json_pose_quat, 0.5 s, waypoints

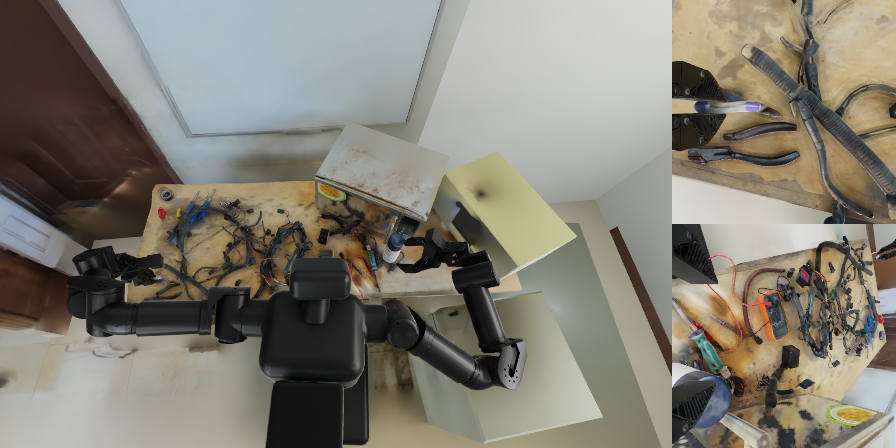R 299 -287 244, 23 71 -66, 95 -32 -2, 91. L 200 702 88, 8 2 -100, -96 -26 -8, 11. Camera -163 -43 1329, 47 0 -88, 5 -100 2
{"right": {"position": [0.299, -0.287, 0.244], "rotation": [0.248, -0.744, -0.526, -0.328], "gripper": 0.091}, "left": {"position": [0.200, 0.702, 0.088], "rotation": [0.032, -0.793, 0.608, -0.026], "gripper": 0.011}}

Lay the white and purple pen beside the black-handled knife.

{"right": {"position": [0.337, -0.326, 0.224], "rotation": [0.176, -0.824, -0.380, -0.383]}, "left": {"position": [0.170, 0.761, 0.031], "rotation": [0.037, -0.828, 0.560, -0.026], "gripper": 0.000}}
